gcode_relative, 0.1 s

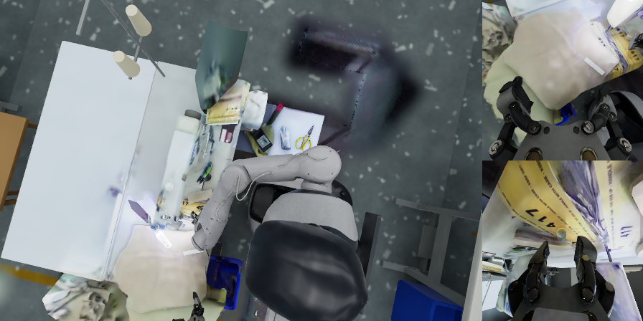R 403 80 39, 31 -21 -93, 55 84 -1, 48. L 347 455 196, 74 -29 -60, -36 -93 1, 121. Camera 245 -157 1221, 1 -6 -100, -97 -24 0

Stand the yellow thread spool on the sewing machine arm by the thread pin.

T1 G91 G1 X1.2 Y-0.9 Z-3.6 A-0.1 B-0.3 C0.2 S41.0
